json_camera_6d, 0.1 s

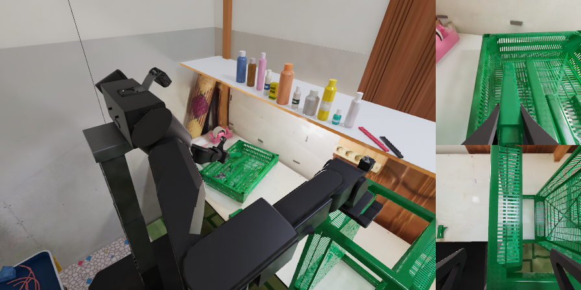R 323 157 588, 40 54 74, 60 45 -66, 99. L 53 55 1306, 59 2 81, 75 38 -55, 20. Camera 900, 0 -83 -56
{"right": {"position": [0.323, 0.157, 0.588], "rotation": [0.693, -0.706, 0.143, 0.599, 0.454, -0.660], "gripper": 0.099}, "left": {"position": [0.053, 0.055, 1.306], "rotation": [0.315, -0.927, -0.206, 0.745, 0.376, -0.551], "gripper": 0.020}}

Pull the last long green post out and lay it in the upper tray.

{"right": {"position": [0.323, 0.157, 0.587], "rotation": [0.689, -0.711, 0.141, 0.602, 0.453, -0.657], "gripper": 0.100}, "left": {"position": [0.053, 0.075, 1.309], "rotation": [0.369, -0.922, -0.116, 0.752, 0.369, -0.546], "gripper": 0.000}}
